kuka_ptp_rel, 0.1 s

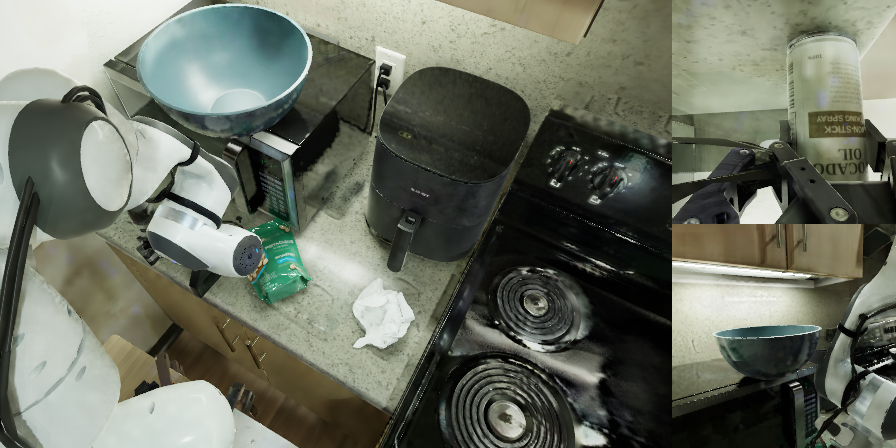R joints 49 16 -19 -150 115 123 -158, 339 351 68, 6 86 -50, -99 9 4, 53. Camera 62 -237 900, 48 25 -84, 46 -89 0

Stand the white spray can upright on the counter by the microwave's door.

PTP_REL {A1 0.36, A2 0.01, A3 -0.33, A4 -0.01, A5 0.02, A6 -0.05, A7 -0.01}
GRIP(13.3)
